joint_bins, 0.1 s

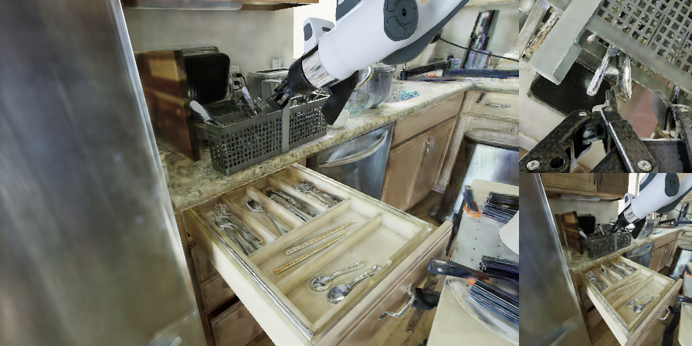R joints -25 -11 42 -141 -111 152 102, 578 115 208, 85 -27 -45, 1 87 -50, 40. Camera 167 653 343, 59 -66 -46, -76 -64 -5

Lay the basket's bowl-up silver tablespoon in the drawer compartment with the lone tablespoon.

127 133 128 131 124 126 129 116
